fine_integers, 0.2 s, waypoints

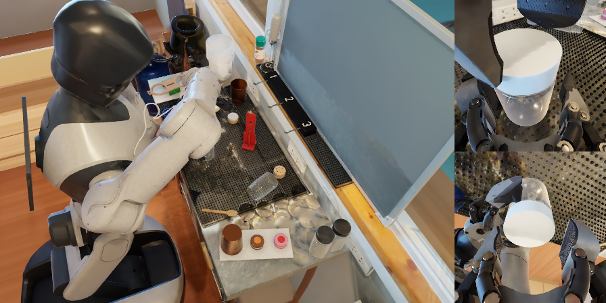R 328 49 112, 0 0 -100, 42 -91 0, 74. L 329 44 58, 81 -57 -9, -58 -82 0, 75. Camera 106 -749 1082, 22 58 -78, 93 -36 0
32827,4913,11242,-30653,-6769,-70,7429,32934,4429,5764,19677,-6239,17926,7527

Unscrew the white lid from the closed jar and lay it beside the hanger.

32639,5018,10803,-30609,-6757,120,2153,33087,4547,5633,19614,-6259,17987,2336
